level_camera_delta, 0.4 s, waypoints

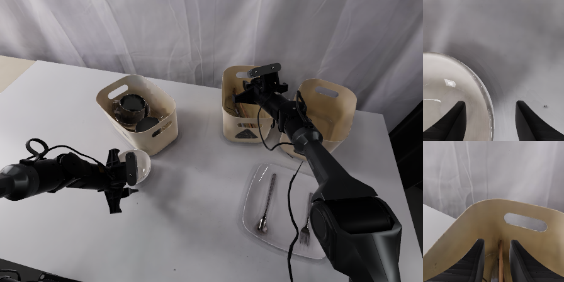R 117 459 539, -30 32 90, 95 1 32, 22. L -225 590 272, 30 90 31, 16 28 -95, 42. Camera 641, 0 82 58, 100 0 0

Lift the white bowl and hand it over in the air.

R489474402477474497501 L500500500500500500458
